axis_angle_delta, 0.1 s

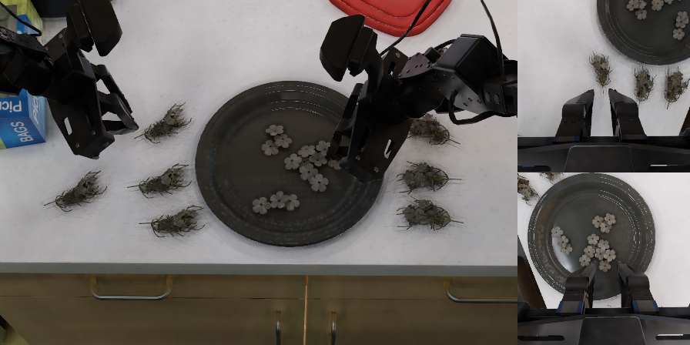R 483 -48 49, 20 50 -85, 94 -34 2, 30. L 508 201 55, 22 -49 -84, -92 -39 -2, 21. Camera -1 -1 852, 48 5 -88, 3 -100 -4

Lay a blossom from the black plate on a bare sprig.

right position: -0.2 0.0 -0.9; rotation: 0.65 0.75 -0.12 0.9; gripper: 2.9
left position: -0.3 -0.2 -0.8; rotation: -0.50 0.86 -0.09 0.9; gripper: 2.0
